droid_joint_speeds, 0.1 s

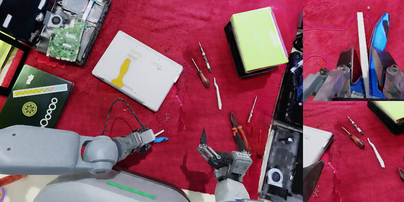R joints -115 73 29 124 12 -14 3, 299 -214 234, 81 11 -58, 14 -99 0, 101. L joints 40 -53 67 -95 -57 17 -25, 202 -25 24, 23 -46 -86, -75 -65 15, 24. Camera 271 2 758, 11 3 -99, 28 -96 0

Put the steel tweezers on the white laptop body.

[0.00, 0.00, 0.00, 0.00, 0.00, 0.00, 0.00, 0.00, 0.00, 0.00, 0.00, 0.00, 0.00, 0.00, 0.00, 1.00]
